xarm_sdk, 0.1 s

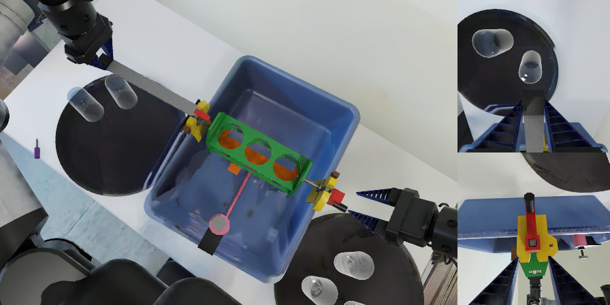R 429 -163 195, -7 73 -68, -100 -9 2, 44. L 376 520 218, -1 0 -100, 100 7 -1, 30. Camera 190 22 935, 23 16 -96, 57 -82 0
right.set_servo_cartesian([429.3, -163.4, 194.7, 178.7, 47.4, -86.0])
right.set_gripper_position(365)
left.set_servo_cartesian([376.0, 519.6, 217.6, -179.5, -0.2, 94.2])
left.set_gripper_position(246)

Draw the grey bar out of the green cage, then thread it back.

right.set_servo_cartesian([407.5, -175.3, 188.4, 181.3, 44.8, -80.5])
right.set_gripper_position(368)
left.set_gripper_position(0)
